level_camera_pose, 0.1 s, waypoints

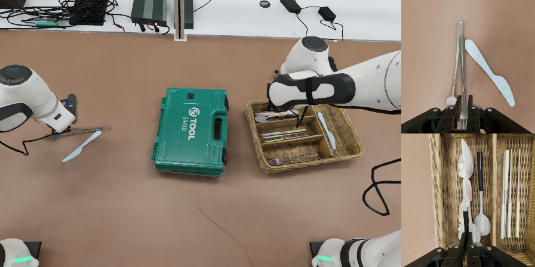R 318 815 533, -1 100 0, 22 1 -97, 6. L -439 840 434, 0 100 0, 22 0 -97, 14. Camera 903, 5 89 45, 100 -6 0
R579704383499600500522501403006 L390710359500600500522500403014

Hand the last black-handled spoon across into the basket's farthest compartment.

R579708383499600500522500403000 L391719360500600500522500402014
